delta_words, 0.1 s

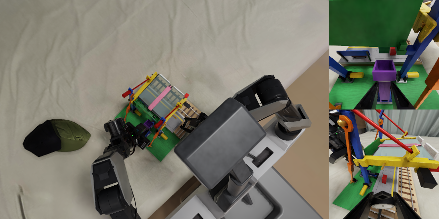R 81 924 138, -65 67 36, 47 -2 88, 33. L -84 982 123, 41 80 45, 74 0 -68, 19. Camera 1060, 0 98 21, 100 0 0

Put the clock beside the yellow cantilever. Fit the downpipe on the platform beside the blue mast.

R left 15 up 9 near 5 tipleft 2 close 33 L tipaway 0 close 19
